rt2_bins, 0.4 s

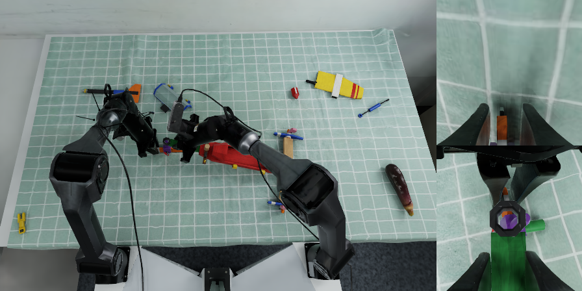R 331 117 103, 11 60 -79, 98 -18 0, 22. L 346 202 19, -23 -27 -94, 97 0 -24, 19. Camera 6 0 928, 36 -1 -93, -2 -100 0

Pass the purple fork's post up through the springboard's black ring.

0 128 128 128 128 128 128 235 128 128 128 128 128 128 208
